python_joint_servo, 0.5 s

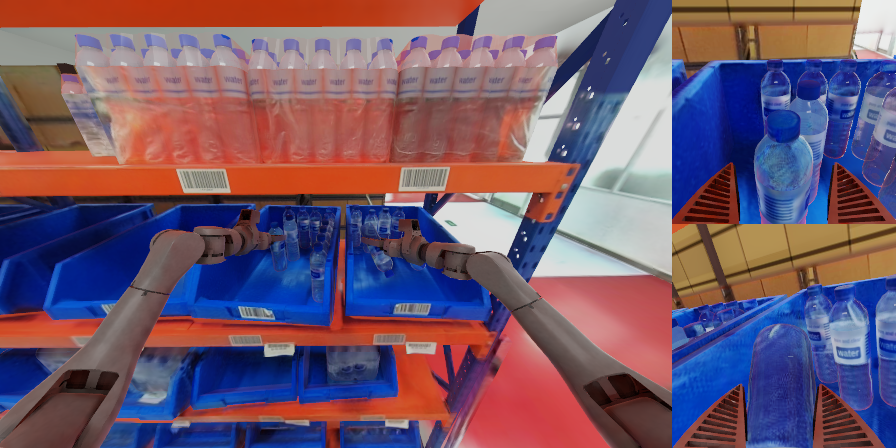R joints -31 -39 -11 -109 62 -42 -2, 735 -119 183, 82 50 -28, 45 -86 -24, 67. L joints 30 36 0 -115 -56 64 19, 748 282 192, 90 -12 -43, -13 -99 0, 89. Base. Camera 52 24 565, 91 0 -41, 0 -100 0
right.servo_j([-0.550, -0.678, -0.200, -1.900, 1.074, -0.736, -0.038])
right.gripper.move(0.067)
left.servo_j([0.516, 0.630, -0.004, -1.998, -0.969, 1.112, 0.327])
left.gripper.move(0.089)
base.move(0.000, 0.000, 0.000)

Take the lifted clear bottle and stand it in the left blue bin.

right.servo_j([-0.767, -0.710, -0.036, -2.112, 1.555, -0.545, -0.251])
right.gripper.move(0.027)
left.gripper.move(0.090)
